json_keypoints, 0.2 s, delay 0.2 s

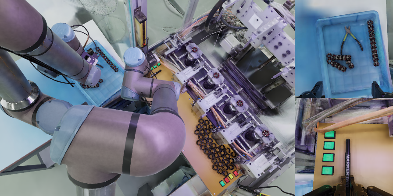R 394 306 232, 20 1 -98, 0 -100 -1, 10. L 159 531 265, -1 5 -100, 100 -3 -1, 88. Camera 175 -14 1178, 16 23 -96, 83 -56 0
{"right": {"points": [369.5, 305.2, 349.0, 393.9, 320.9, 231.6, 394.0, 291.0, 231.4]}, "left": {"points": [160.0, 524.3, 384.5, 213.1, 529.0, 264.2, 105.5, 532.5, 265.0]}}

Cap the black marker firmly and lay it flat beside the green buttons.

{"right": {"points": [368.8, 305.5, 355.7, 393.4, 326.6, 238.2, 393.4, 283.9, 238.3]}, "left": {"points": [160.0, 524.3, 384.6, 213.1, 529.1, 264.4, 105.8, 532.6, 265.1]}}
